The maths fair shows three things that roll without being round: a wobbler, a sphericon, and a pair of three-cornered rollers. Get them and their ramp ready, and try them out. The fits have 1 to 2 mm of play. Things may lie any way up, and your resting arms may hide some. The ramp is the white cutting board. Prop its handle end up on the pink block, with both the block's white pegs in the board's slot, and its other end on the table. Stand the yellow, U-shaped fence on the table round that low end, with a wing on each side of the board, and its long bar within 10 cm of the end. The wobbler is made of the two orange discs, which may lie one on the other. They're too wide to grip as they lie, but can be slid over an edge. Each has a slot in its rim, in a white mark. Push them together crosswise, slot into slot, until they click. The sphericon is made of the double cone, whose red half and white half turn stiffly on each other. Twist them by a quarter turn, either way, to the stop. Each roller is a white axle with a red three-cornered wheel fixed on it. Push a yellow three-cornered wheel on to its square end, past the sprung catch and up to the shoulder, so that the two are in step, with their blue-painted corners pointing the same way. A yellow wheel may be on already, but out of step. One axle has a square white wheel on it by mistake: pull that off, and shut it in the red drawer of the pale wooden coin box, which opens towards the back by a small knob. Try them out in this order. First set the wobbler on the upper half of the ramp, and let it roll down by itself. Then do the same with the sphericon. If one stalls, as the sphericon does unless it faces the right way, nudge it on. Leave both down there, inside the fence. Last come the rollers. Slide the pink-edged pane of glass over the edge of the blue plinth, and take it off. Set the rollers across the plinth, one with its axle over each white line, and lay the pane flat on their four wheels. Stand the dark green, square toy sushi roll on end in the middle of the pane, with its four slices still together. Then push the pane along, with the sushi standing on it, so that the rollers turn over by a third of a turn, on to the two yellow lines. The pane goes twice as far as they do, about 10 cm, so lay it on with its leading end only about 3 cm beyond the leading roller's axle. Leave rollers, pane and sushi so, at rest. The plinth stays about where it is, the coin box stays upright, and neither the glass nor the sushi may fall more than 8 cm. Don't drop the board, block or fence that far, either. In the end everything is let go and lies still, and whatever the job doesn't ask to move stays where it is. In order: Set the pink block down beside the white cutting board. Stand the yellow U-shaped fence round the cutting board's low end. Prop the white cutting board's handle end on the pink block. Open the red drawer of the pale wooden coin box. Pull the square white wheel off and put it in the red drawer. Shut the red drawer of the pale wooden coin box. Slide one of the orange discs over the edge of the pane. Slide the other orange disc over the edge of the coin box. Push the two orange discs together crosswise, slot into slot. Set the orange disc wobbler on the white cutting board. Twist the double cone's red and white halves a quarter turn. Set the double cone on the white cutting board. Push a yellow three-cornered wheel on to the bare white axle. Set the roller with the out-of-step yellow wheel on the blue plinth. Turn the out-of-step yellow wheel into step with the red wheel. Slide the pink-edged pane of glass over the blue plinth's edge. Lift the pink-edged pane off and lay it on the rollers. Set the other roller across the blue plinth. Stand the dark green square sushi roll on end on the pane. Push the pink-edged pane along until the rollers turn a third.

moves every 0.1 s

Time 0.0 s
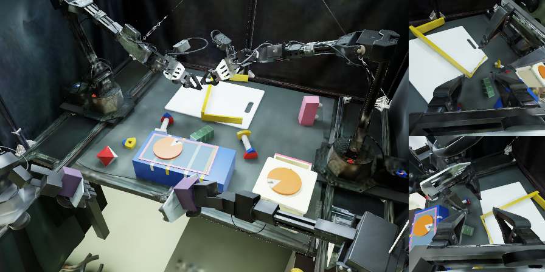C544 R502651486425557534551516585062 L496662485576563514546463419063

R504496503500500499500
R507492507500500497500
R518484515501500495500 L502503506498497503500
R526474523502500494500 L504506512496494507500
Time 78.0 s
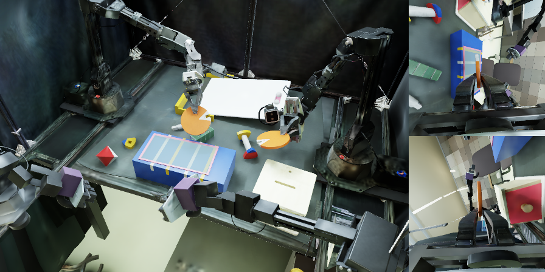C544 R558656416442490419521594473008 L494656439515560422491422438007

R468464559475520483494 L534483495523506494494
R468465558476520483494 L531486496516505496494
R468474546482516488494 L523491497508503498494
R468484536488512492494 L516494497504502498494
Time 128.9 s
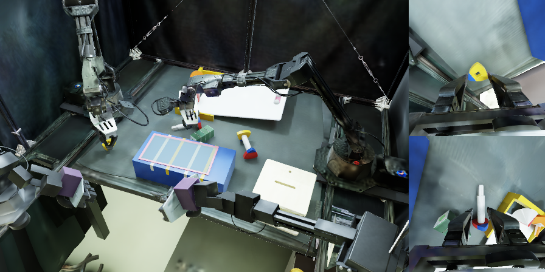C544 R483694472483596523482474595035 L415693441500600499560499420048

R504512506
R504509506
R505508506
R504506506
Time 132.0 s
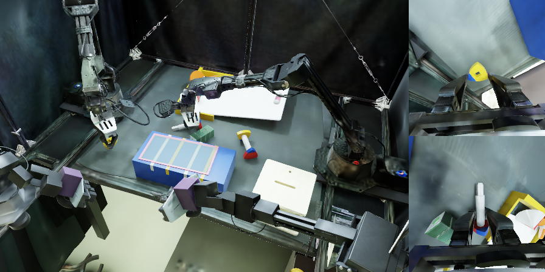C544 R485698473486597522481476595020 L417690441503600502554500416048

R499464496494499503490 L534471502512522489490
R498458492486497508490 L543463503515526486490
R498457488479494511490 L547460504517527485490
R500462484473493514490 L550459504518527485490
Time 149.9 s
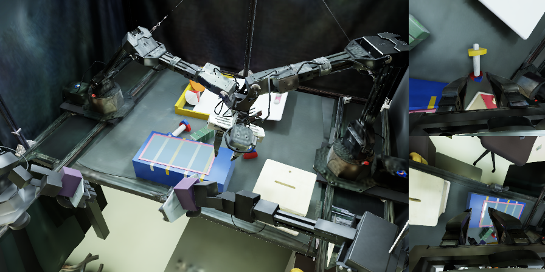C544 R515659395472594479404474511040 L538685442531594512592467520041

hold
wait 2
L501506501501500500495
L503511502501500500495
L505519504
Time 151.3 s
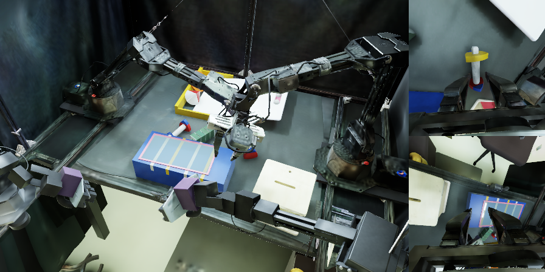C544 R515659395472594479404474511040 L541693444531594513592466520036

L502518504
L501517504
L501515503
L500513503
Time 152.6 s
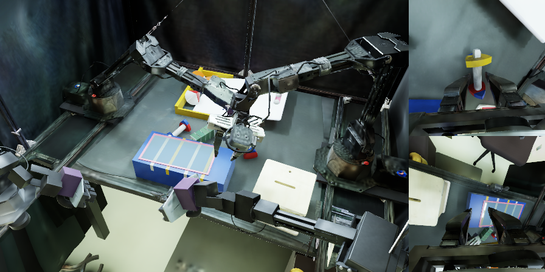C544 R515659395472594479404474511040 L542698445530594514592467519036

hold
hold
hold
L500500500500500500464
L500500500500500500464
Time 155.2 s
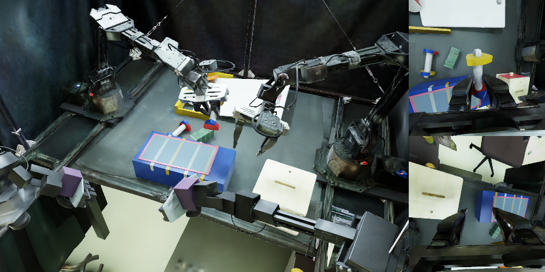C544 R531654400465588468407471522062 L509658439540588525588470463016

R512487552474518505500 L465483456520533500490
R497486555470520505500 L482499451518530500490
R485485555468521505500 L495511449517527499490
R474487548470519504500 L503518460513519499490
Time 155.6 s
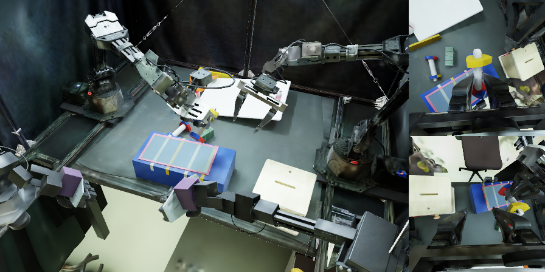C544 R529648419450571451418478552062 L503657423550582527569482429016

R465487544473516505500 L506516471509512499490
R468490531480511504500 L504509485504506500490
R474494521486507503500 L501504492502503500490
R482501508493504501500 L499501496
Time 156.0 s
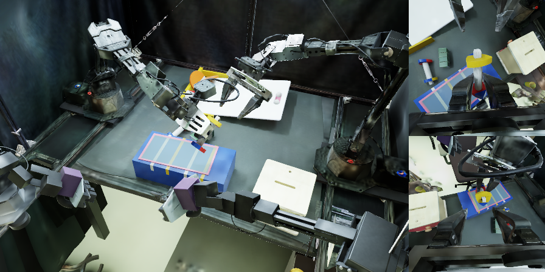C544 R519644429440557445426487566062 L504660418552581528563486424016

R486506500496501500500 L499500497
R489508495 L498500498
R489510492 L498501498
R492507495 L498501498
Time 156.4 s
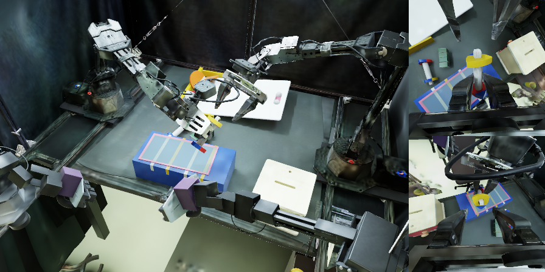C544 R516646428439556444427488567062 L505660418552581528563486424016

R496506498 L498500497
R498504500 L498500498
R498503500
R498503500
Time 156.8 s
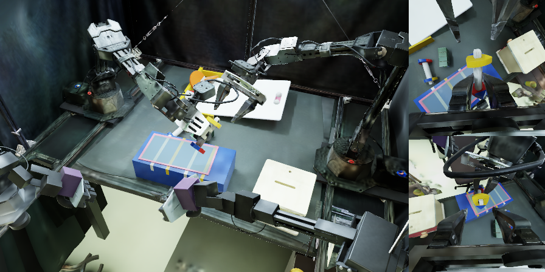C544 R515646428439556444427488567062 L504661417552581528563486423016

R498503500
R499503500
hold
hold
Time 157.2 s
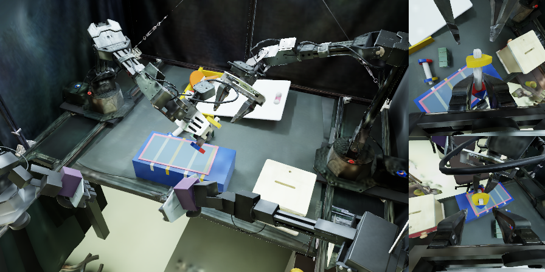C544 R515647428440556443427489567062 L504661417552581528563486423016

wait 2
R497499498501500500500
R494498496502499500500
R490499492503498499500
R488500491503498498500
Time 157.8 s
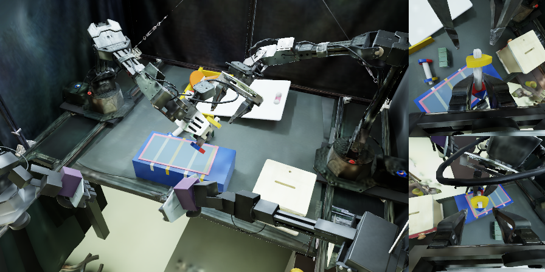C544 R513646426440557444426487565062 L504661417552581528563486423016

R491501493
R493504494
R495506496
R495505497
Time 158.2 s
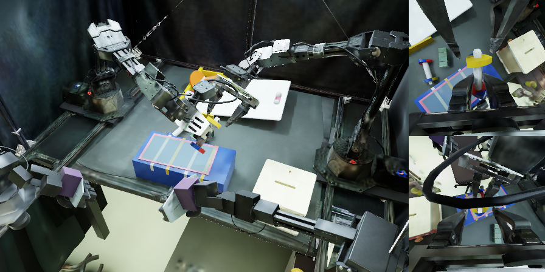C544 R510648424442559444425486564062 L504661417552581528563486423016

R496505496
R495504495
R495504495
R496504496
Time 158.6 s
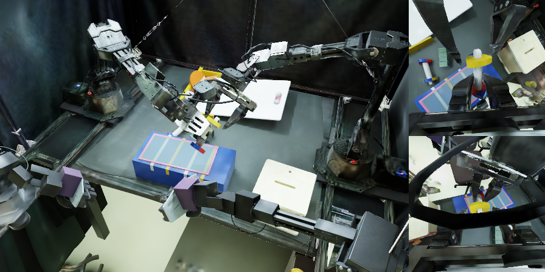C544 R508649422442559444425487564062 L504661417552581528563486423016

R497503497
R498502498
hold
hold
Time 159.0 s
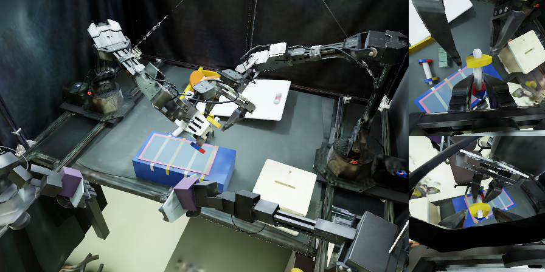C544 R508650422442559444425487565062 L504661417552581528563486423016

hold
R500500500500500500460
R501500500500500500460
R501500500500500500460
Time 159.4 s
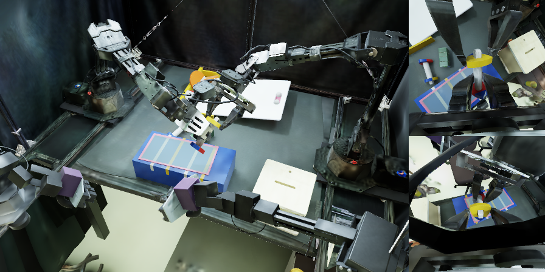C544 R508650422442559444425487564048 L504661417552581528563487423016

R500500501500500500460
R500500501500500500460
R500500501500500500460
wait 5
R501499501
R503498502
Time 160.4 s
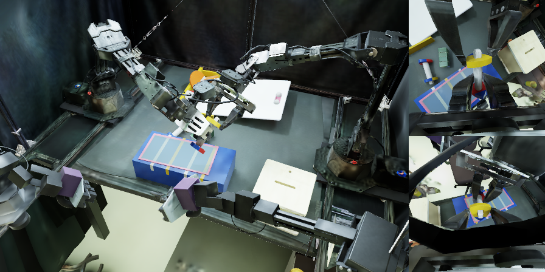C544 R508650421442559444425487564048 L504661417552581528563486423016

R506495504
R508492508
R510489510
R512487511
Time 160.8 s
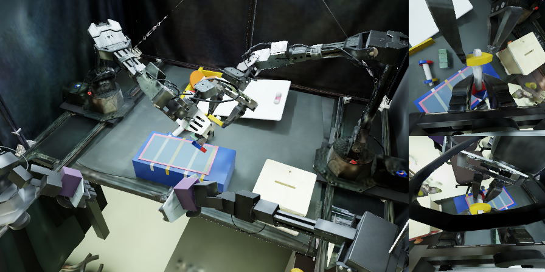C544 R510649423443559443424488564048 L505660418552580529563486424016

R512486512 L497501498
R512486511 L495502496
R509488509 L497501497
R507491507 L498501499
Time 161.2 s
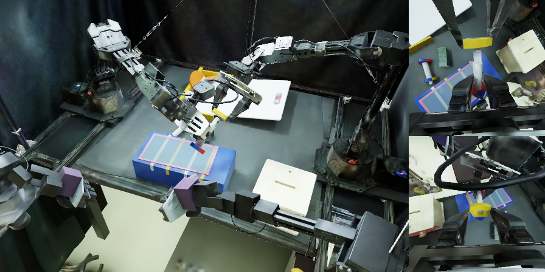C544 R513646426442559443424488564048 L504660417552581527562486423016

R504493503 L502500502
R502494501 L503500503
R501495501 L503500503
R501495501 L502500502
R501496501 L502500502
R501496501 L502500502
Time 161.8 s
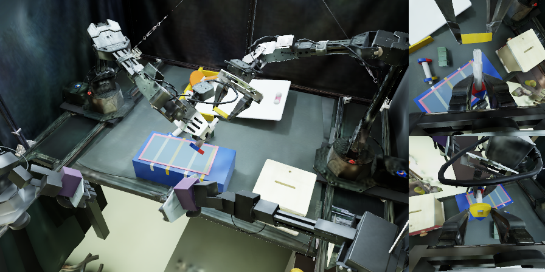C544 R513645427442559443424488564048 L503660416552581527562486423016

R501497501 L502500502
R501498501 L502500502
hold
hold
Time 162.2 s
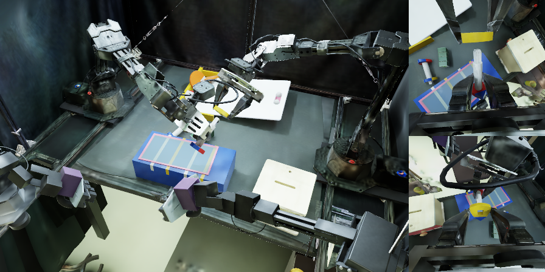C544 R514644427442559444425487564048 L504660417552581528562486423016

hold
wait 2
R500500500496504497490
R500500500492508493490
R499501500483516486490
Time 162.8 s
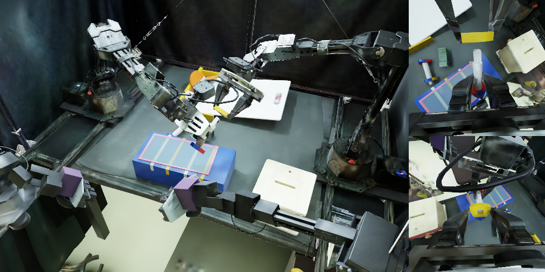C544 R514644427442559444429497571048 L504660417552581528562486423016

R499501500476522480490
R499501500471527476490
R499503501470529474490
R498503501469529473490
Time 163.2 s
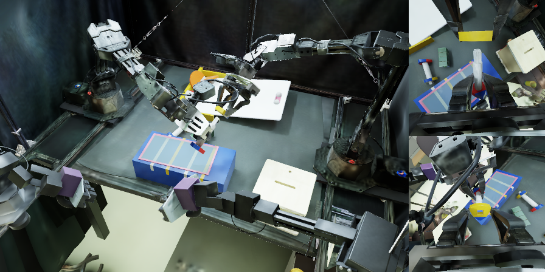C544 R513643427440558444464542583048 L504660417552581528562486423016

R498504501468530473490
R498506501468530473490
R498506501468529473490
R499508501468529472490
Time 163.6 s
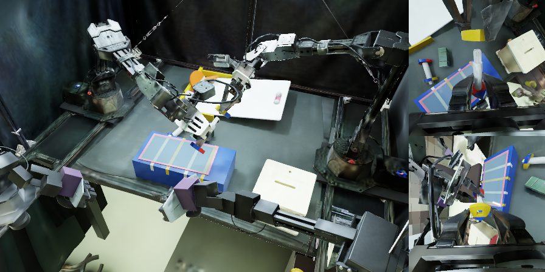C544 R512643428438556445515577562048 L504660417552581528562486423016

R500509501468529471490
R501509501469529471490
R502510501469528471490
R502510500469528471490
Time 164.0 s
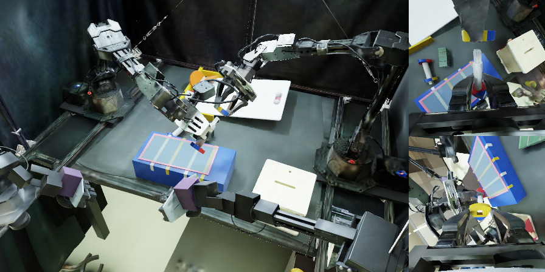C544 R512643429438557446561578513048 L504660417552581528562486423016

R502510500469528471490
R503511499469528471490
R503511500469528471490
R503510500470527472490
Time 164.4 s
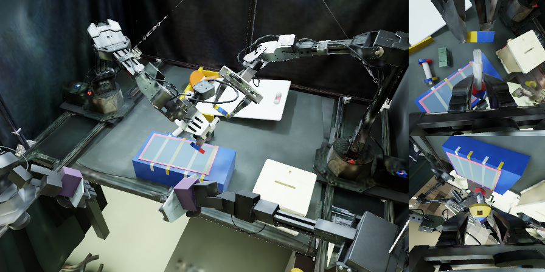C544 R513644429438558446578552466048 L504660417552581528562486423016

R503510500471525473490
R503509499478519480490
R503509499485513485490
R502509499493506492490
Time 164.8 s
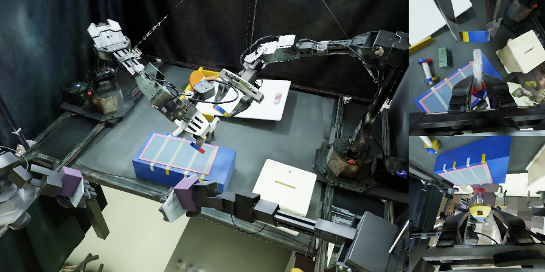C544 R513645429439558446573515434048 L504660417552581528562486423016

R502508499497502496490
R502508499
R501508499
R501508499
R501508499
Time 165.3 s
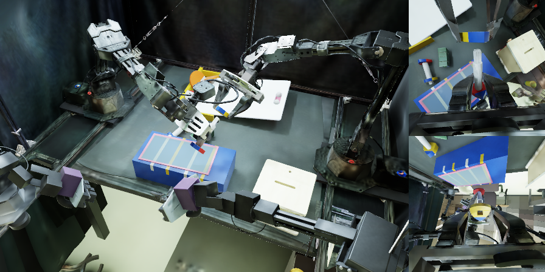C544 R513645429439559446573513432048 L504660417552581528562486423016

R501507499
R501504500
R500503500
hold
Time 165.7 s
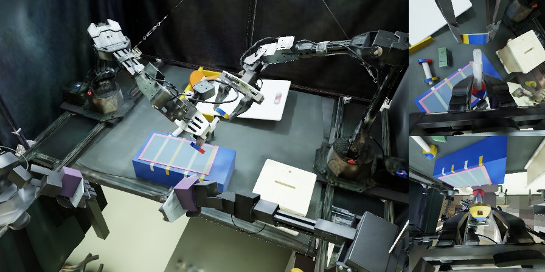C544 R514646429440559446573512432048 L504660417552581528562486423016

hold
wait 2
R499500498
R497501497500499502490
R496502496
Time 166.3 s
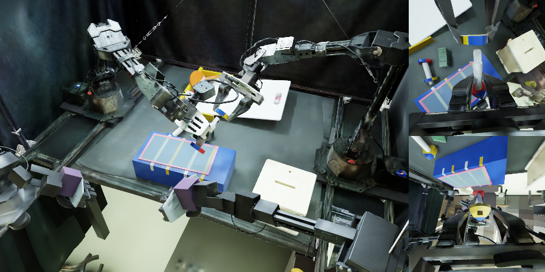C544 R513647429440559446573513433048 L504660417552581528562486423016

R495502494500498502490
R496500495
R498500496
R499499498
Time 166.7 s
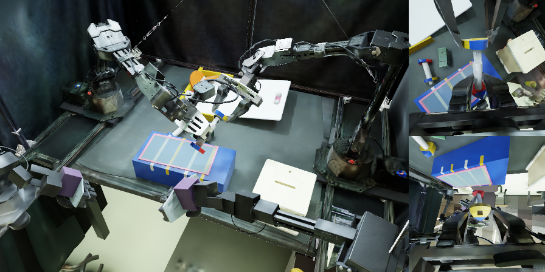C544 R512648428440558445574514434048 L504660417552581528562486423016

R499499498
R499499498
R499499498
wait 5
R500500500499501501490
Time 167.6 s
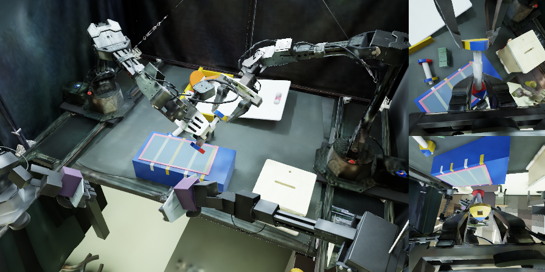C544 R512647427440558445574514434048 L504660417552581528562486423016

R500500499
hold
hold
R499500499
R498500498
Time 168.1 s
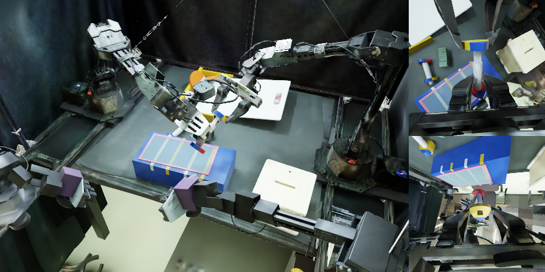C544 R512648427439557445573514433048 L504660417552581528562486423016

R497502496
R495504495
R496505495
R496505496
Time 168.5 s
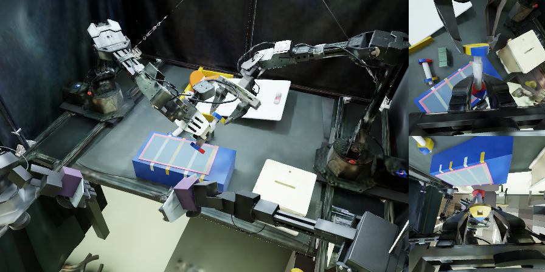C544 R511648426439557445573514433048 L504660417552581528562486423016

R497505497
R497504497
R498503499
R499502500
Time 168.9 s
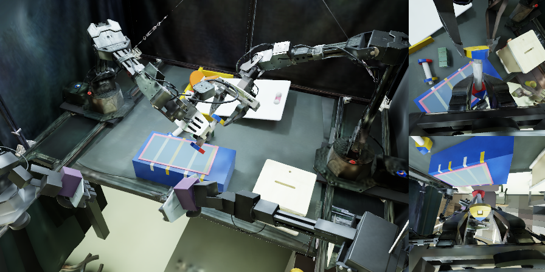C544 R510649425439557445573514433048 L504660417552581528562486423016

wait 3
R498502499
R497503498
R495506496
R494506495500499500490
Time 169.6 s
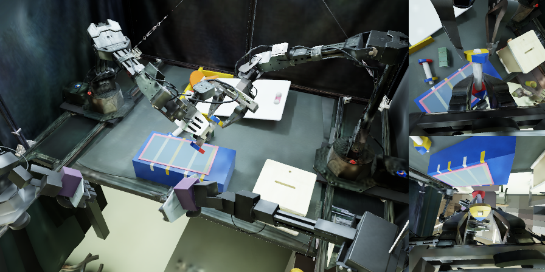C544 R509650424439557445573514433048 L504660417552581528563486423016

R493507494
R494506494
R494505495501499500490
R495504496
